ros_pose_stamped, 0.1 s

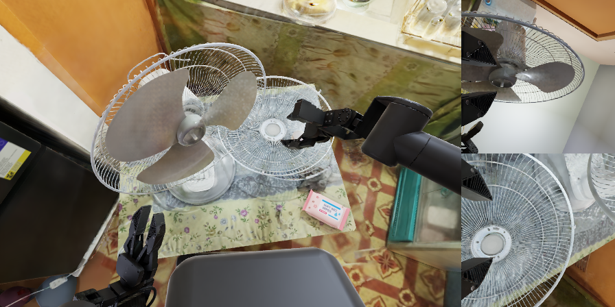R 504 -153 169, 31 47 -83, 94 -25 21, 74. L 212 197 325, 85 -28 45, -46 -81 36, 36. Camera 143 21 898, 35 1 -94, 2 -100 0
right_pose: {position: {x: 0.5045, y: -0.1528, z: 0.1686}, orientation: {x: -0.740, y: -0.605, z: -0.280, w: 0.087}}
right_gripper: {position: 0.0743}
left_pose: {position: {x: 0.2117, y: 0.1972, z: 0.3248}, orientation: {x: 0.523, y: 0.026, z: 0.794, w: 0.308}}
left_gripper: {position: 0.0363}

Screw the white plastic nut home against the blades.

right_pose: {position: {x: 0.5116, y: -0.1577, z: 0.1618}, orientation: {x: -0.740, y: -0.617, z: -0.257, w: 0.080}}
right_gripper: {position: 0.0731}
left_pose: {position: {x: 0.2159, y: 0.1952, z: 0.3364}, orientation: {x: 0.516, y: 0.044, z: 0.797, w: 0.311}}
left_gripper: {position: 0.0353}
